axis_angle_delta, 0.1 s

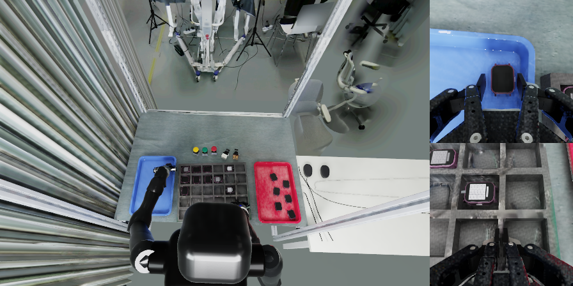R 294 -153 41, 57 4 -82, 6 -100 0, 7. L 499 295 43, 57 8 -82, 13 -99 0, 49. Camera 11 -18 1283, 48 1 -88, 4 -100 1

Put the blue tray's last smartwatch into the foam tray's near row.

right gripper: 0.0
left position: 0.7 -0.1 -1.7; rotation: -0.13 0.99 0.05 0.5; gripper: 4.3
